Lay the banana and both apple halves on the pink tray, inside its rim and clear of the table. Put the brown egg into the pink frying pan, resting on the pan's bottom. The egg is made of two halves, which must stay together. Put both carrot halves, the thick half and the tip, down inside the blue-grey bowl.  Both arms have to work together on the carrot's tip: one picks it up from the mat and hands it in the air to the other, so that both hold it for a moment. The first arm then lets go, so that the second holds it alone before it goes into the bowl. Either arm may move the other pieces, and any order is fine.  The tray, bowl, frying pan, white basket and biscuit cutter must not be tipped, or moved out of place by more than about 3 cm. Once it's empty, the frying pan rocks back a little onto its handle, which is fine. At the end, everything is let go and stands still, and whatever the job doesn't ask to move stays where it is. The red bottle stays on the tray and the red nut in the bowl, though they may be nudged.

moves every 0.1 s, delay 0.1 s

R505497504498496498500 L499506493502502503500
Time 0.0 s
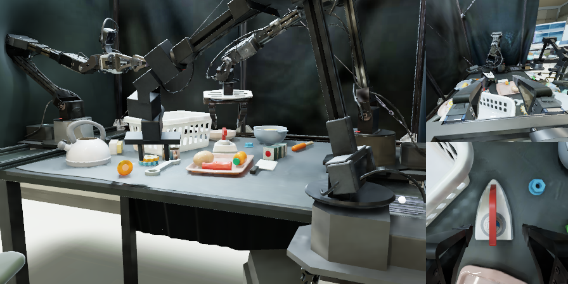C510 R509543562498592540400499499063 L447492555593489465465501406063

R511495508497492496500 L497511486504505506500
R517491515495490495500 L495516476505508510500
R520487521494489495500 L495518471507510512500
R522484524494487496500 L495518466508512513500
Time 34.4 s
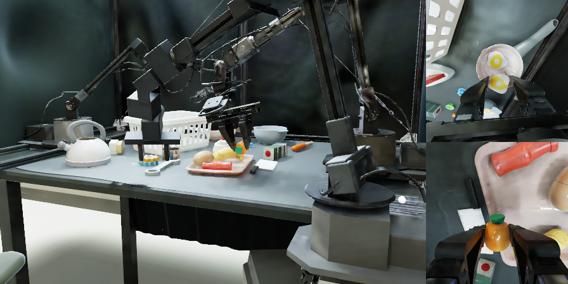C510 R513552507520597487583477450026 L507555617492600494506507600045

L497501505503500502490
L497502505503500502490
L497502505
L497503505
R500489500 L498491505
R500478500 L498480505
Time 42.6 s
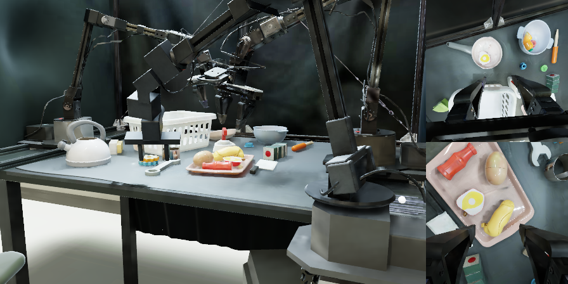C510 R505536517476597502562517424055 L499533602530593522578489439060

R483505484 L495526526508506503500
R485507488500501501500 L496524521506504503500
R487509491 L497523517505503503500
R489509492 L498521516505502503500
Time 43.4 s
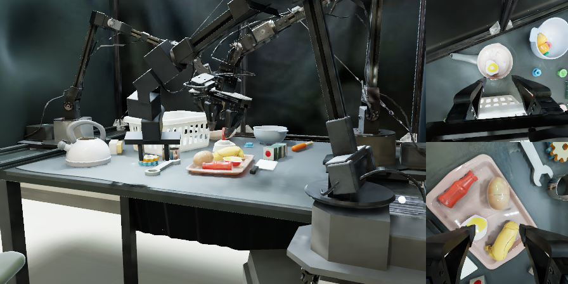C510 R498541510474597503559518421055 L499544610531592526575494434060

R493508497 L499514509503502502500
R493509497 L499514509503501502500
R495507497 L497512509503501503500
R496504497 L497509509503501502500
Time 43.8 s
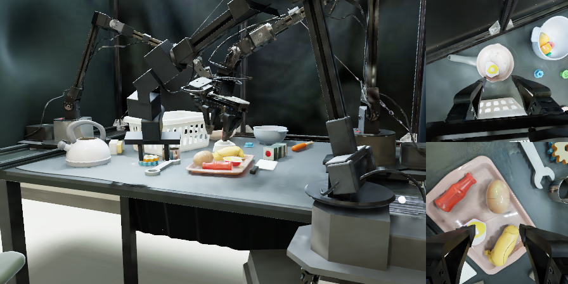C510 R497543509474597503559518421055 L500547611530592525574494433060

R497502498 L497507508503501502500
R497501498 L497506508503501502500
R497501498 L497506508503501502500
R498502498 L497506508503501502500
R498502498 L497505508503501502500
R497501498 L497505508503501502500
R497501498 L496506508503501502500
R498502498 L497506508503501502500
R498502498 L497505508503501502500
R497501498 L497506508503501502500
R497501498 L497506508503501502500
R498502498 L497506508503501502500
R498502498 L497506508503501502500
R497501498 L497505508503501502500
R497501498 L497504506
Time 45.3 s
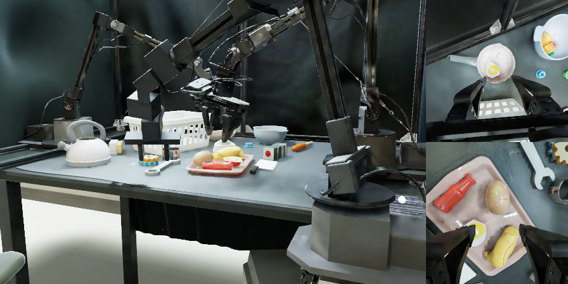C510 R496543509474597503559518421055 L500548612530592526574495433060

R498502498 L498503504
R498502498 L498502503
R497501498 L498502503
R497501498 L498502503
R498502498 L498502502
R498502498 L498502502
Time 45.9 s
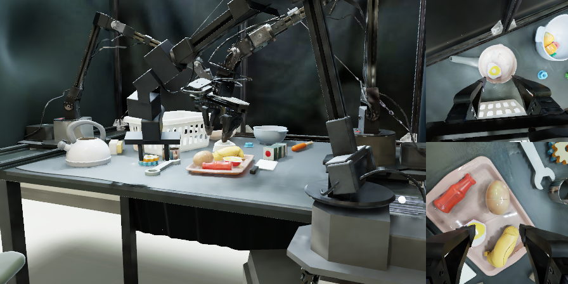C510 R496543509474597503559518421055 L499548613530592527574496433060

R497501498 L498502501
R498502498 L499502501
R498502498
R497501498
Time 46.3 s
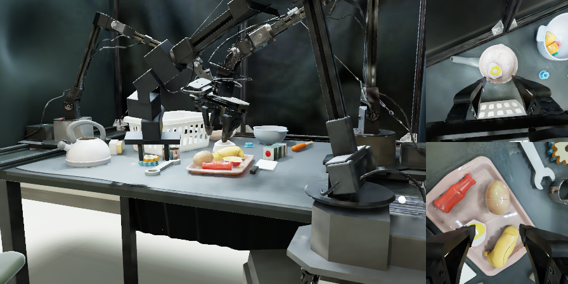C510 R496543509474597503559518421055 L499548613529592528574497433060

R497501498
R498502498
R498502498
R498502498
R491505493501498498506 L500503501502499501500
R484510489503497497506 L500506503504498502500
R480515485504496496500 L501511505506497503500
R479519484504495496500 L503514504506497503500
R484524491503496497500 L508517504504499502500
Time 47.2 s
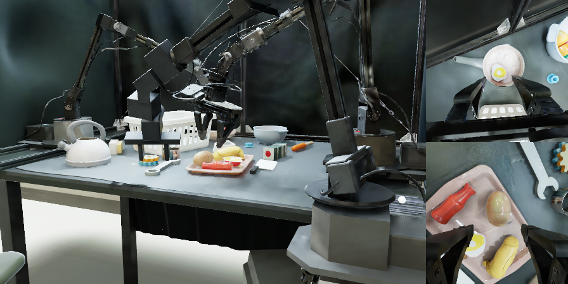C510 R492547506478597505562518423061 L498552616524591533576503435060

R489528497 L512520506
R492525501 L512518506
R494521502 L510514508
R496514501 L508508506
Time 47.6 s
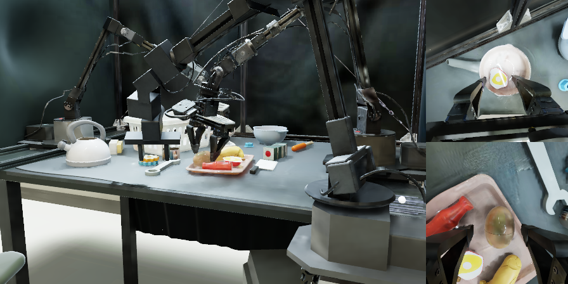C510 R488556504480598506564518425061 L500559617523591535575507434060

R497509501 L504509504
R499505501500500500460 L501507504500498500460
R499502501500500500460 L499506504500498500460
R500501501500500500460 L499502503500498500460
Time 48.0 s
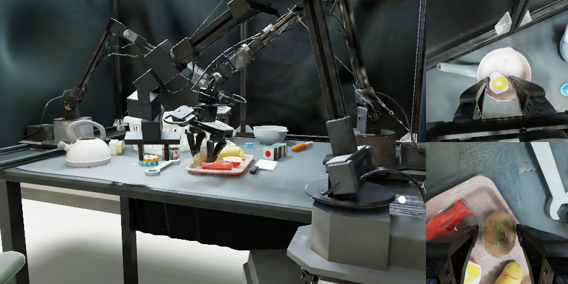C510 R487559505480598506564518425044 L502562618524590536575506434042

R500501501500500500460 L501499501500499499462
R500501501500500500460 L500499501499499499463
R500501501500500500460 L500499501499499499463
R500495501 L500493500
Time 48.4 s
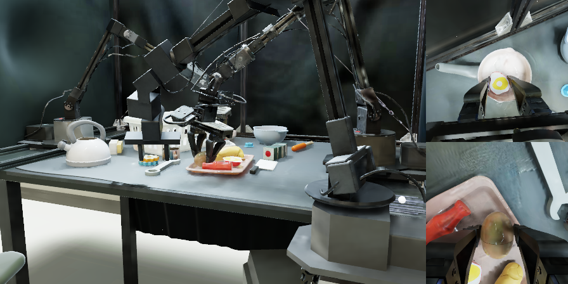C510 R487559505480598506564518425040 L502562618524590536575506434037

R499489501 L499487501
R499477500 L500476501
R498466501 L501465501
R498472501 L505466501
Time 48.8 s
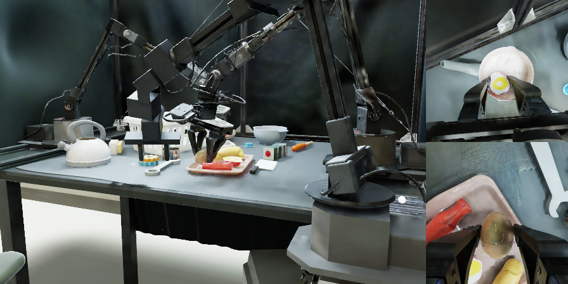C510 R487554504481598506564517425040 L500560618521591535575508435037

R498483501 L506474501501499496490
R498491500 L506482501501499497490
R498493501 L506484500501499497490
R498493501 L506485501500499496490
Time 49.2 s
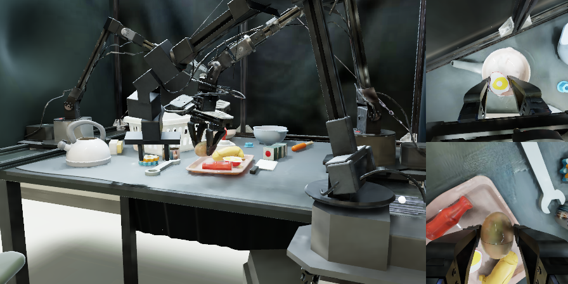C510 R487552504481598506564517425040 L500557619521591535576508435037

R498493501 L506485500500500496490
R498493501 L507485500500500496490
R498493501 L506485501500499496490
R498493501 L505485501501500497490
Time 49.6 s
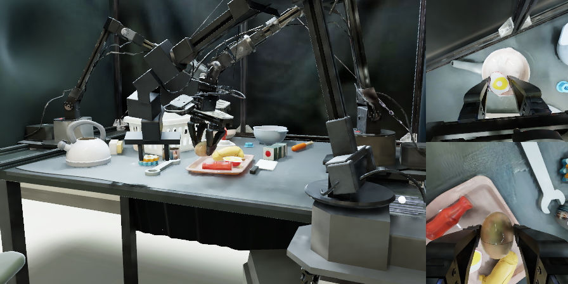C510 R487552504481598506564517425040 L500557618521591535576508435037

R498494500 L505485501501500497490
R499496500 L506485501501500496490
L506485500500500496490
L506485500500499496490
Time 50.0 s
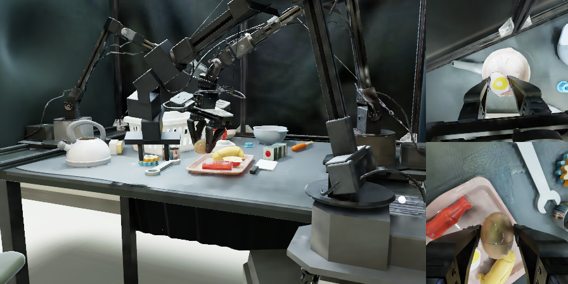C510 R487550505480598506564518425040 L500557618521591535576508435037

L506485501500499496490
L505485501501500497490
L505485501501500497490
L505485501500499496490
L506485500500499496490
L506486501500499496490
L506485501501500496490
L505485501501500497490
L506485501501500496490
L505486500500499496490
L506485500500499496490
L505485500500499497490
L505486500500499497490
L505485501500499497490
L506485500500500496490
R500490500 L506475501501500496490
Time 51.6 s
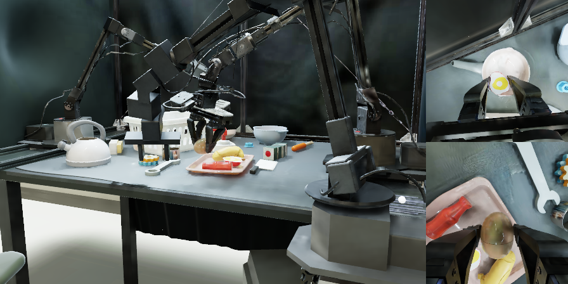C510 R487550505480598506564518425040 L500557618521591535576508435037

R500478500 L506464501501500496490
R504475508500503502490 L504455495501499495490
R509478515499506503490 L503451490500498494490
R514485524498510504490 L502451482500499493490
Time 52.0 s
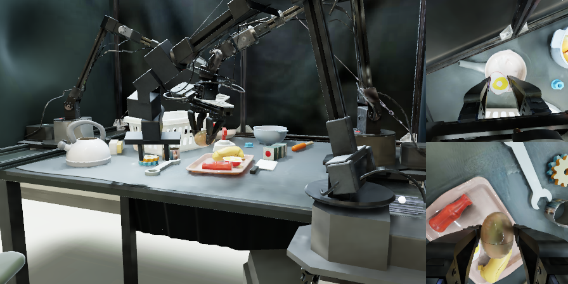C510 R487544506478597506563519424040 L500550619521591536576508436037

R520491529498512504490 L500452476500499492490
R523495531498514505490 L498454471500499492490
R524496532498515506490 L494458469499499493490
R524497533498516506490 L491464467499500493490
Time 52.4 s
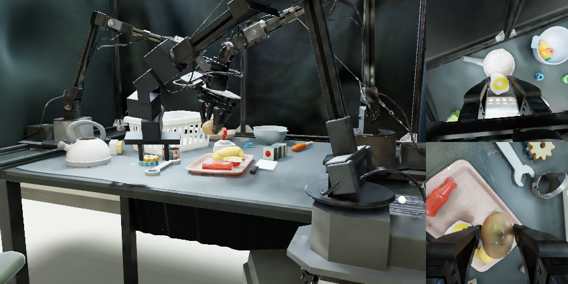C510 R493538516473596508550521416040 L499537611526590536578502437037

R524498533497516506490 L488469467500500493490
R524499534497516506490 L486474464500501493490
R524500534498516505490 L485478463500501493490
R523501534498516505490 L484483461499502493490
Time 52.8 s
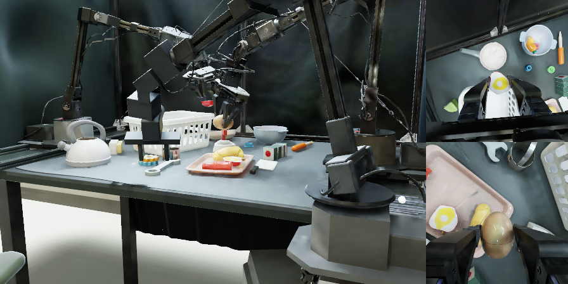C510 R501536529466593511531522408040 L495529600532588535578497437037

R523502534498516505490 L484486461499503493490
R523502535498516506490 L484488460499503493490
R523502535498516506490 L484490459499503494490
R521502535498516505490 L485491458499504494490
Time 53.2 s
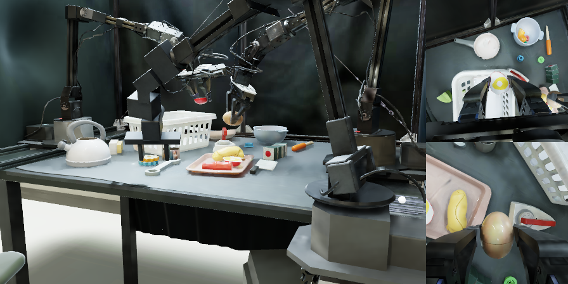C510 R509535542462591517511523403040 L489526587539586533576491436037

R519503536498516504490 L486494458499504495490
R515504537498515503490 L489495458499504495490
R512504538497515502490 L491495458499505496490
R507506540497514501490 L495497457500505497490
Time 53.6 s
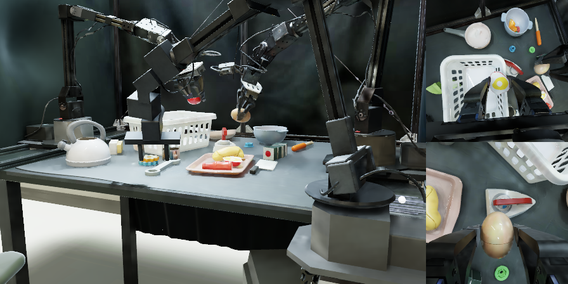C510 R516533557460589524489522403040 L484525571545584530572485432037

R504506540497514500490 L497499457500504499490
R500507541496513499490 L500501458500504500490
R498507541496512499490 L504504458500504501490
R496507540496511498490 L508506457500503502490
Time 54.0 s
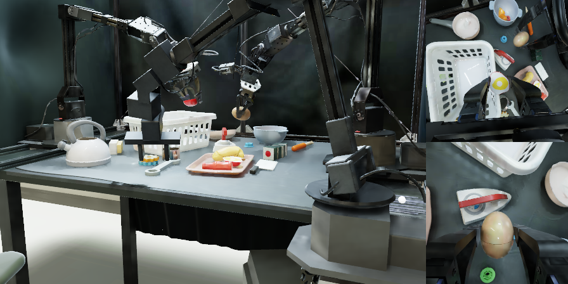C510 R516534569463589527476519405040 L483525558546584528569485429037

R495507539496510498490 L509507457500503502490
R493507539497510498490 L510509457500502503490
R493507538497509497490 L510510458500502503490
R492508538497509497490 L511511459500502503490
